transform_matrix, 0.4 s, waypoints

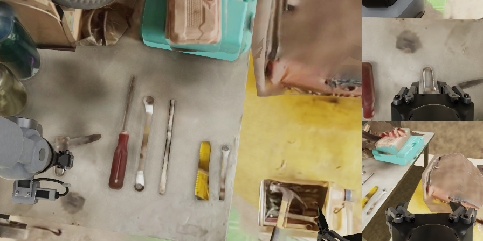R 303 -332 148, 79 20 -58, 25 -97 0, 90. L 348 261 14, 12 0 -99, -1 100 0, 40. Camera 175 -32 1165, 25 3 -97, 11 -99 0
right matrix: 0.556 0.251 0.792 0.303 0.148 -0.968 0.203 -0.332 0.818 0.004 -0.576 0.148; gripper: 0.090
left matrix: -0.993 -0.010 0.121 0.348 -0.010 1.000 0.004 0.261 -0.121 0.002 -0.993 0.014; gripper: 0.040

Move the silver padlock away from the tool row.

left matrix: -0.991 -0.011 0.130 0.349 -0.010 1.000 0.004 0.261 -0.130 0.003 -0.992 0.013; gripper: 0.000
